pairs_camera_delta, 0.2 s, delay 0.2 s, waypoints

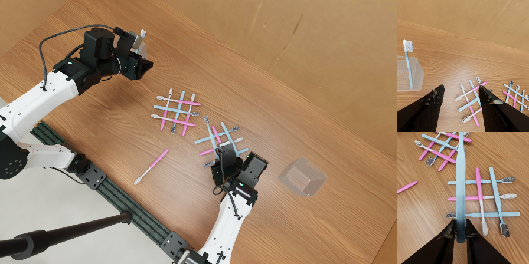R 73 101 851, -28 -31 91, 94 -29 19, 10. L -176 -230 809, 59 -30 75, 77 50 -40, 53. Camera 946, 1 -26 -97

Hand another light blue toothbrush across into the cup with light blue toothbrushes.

R: position x=-20 y=-38 z=-26 rotation rx=+11.3 ry=-10.9 rz=+3.4 grip=-10 | L: position x=+40 y=+41 z=-41 rotation rx=-7.8 ry=+5.4 rz=-1.3 grip=+1
